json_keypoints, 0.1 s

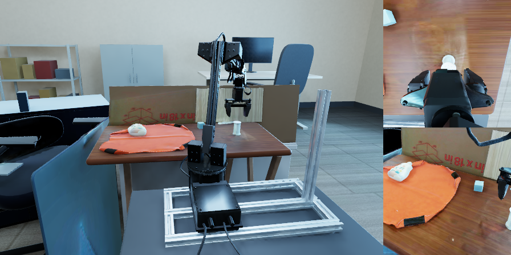R 324 -169 82, 0 1 -100, 0 -100 -1, 56. Camera -575 108 316, 95 -11 -30, -12 -99 1
{"arm": {"points": [323.4, -170.4, 201.5, 323.9, -131.1, 82.0, 323.6, -207.1, 81.1]}}

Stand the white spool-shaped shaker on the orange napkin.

{"arm": {"points": [324.4, -172.0, 198.4, 324.3, -133.3, 78.6, 324.3, -209.3, 78.2]}}
